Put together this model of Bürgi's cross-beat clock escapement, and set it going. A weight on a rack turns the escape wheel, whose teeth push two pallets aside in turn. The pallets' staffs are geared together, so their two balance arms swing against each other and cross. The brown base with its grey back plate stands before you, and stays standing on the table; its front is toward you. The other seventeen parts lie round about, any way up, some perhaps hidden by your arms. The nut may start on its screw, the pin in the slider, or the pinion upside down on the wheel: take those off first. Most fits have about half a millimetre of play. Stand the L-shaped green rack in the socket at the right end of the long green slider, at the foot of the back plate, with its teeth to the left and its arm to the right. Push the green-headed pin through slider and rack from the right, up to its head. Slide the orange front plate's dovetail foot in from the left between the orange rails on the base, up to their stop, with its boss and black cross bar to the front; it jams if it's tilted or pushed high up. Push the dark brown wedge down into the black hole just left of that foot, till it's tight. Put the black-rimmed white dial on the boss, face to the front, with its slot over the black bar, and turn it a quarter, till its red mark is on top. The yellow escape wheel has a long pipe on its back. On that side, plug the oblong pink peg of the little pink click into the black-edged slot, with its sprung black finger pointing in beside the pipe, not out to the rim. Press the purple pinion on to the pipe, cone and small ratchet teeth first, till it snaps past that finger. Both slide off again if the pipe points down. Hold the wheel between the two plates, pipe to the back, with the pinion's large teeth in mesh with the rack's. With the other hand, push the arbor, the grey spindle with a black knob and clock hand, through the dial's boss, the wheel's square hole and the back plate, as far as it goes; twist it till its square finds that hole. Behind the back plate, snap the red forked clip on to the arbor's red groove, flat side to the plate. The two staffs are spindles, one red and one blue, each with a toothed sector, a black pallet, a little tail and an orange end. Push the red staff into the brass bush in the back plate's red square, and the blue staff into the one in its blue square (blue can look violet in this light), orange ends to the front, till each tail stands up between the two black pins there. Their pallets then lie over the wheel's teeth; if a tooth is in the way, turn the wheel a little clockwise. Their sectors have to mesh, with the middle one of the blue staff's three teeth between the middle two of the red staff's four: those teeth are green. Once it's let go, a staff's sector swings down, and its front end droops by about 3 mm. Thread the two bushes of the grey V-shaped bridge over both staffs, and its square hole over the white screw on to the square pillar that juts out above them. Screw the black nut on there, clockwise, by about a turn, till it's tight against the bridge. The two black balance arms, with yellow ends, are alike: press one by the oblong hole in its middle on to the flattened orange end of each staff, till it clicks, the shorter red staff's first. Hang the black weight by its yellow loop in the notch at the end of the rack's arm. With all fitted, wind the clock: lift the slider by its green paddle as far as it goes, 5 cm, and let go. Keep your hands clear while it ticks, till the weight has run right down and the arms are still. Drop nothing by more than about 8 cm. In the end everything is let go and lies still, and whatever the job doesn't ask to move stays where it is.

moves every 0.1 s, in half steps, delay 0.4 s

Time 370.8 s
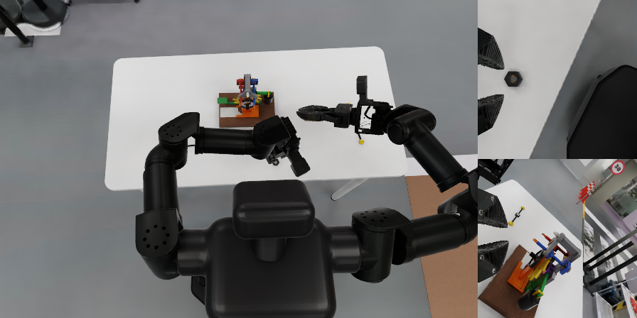C572 R546752371410536526543559568017e638705281 L532797343498600499411498454032e451715325

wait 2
L502524503503502500507
L504542505504504502507
L500544497501502502506
L500536497
L499532498
L499528498
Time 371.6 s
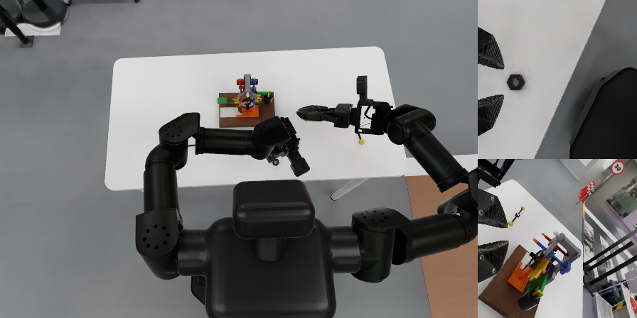C572 R546752371410536526543559568017e638705281 L532800345498600502411499455036e452716324

L499522498
L500518497e503522490
L500514497e501522489
L501514494
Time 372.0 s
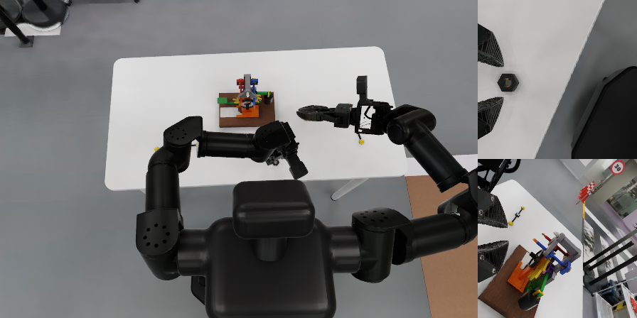C572 R546752371410536526543559568017e638705281 L532806345499600502411500455039e453719323

L499514498
L500516497
L500510497
L500506497
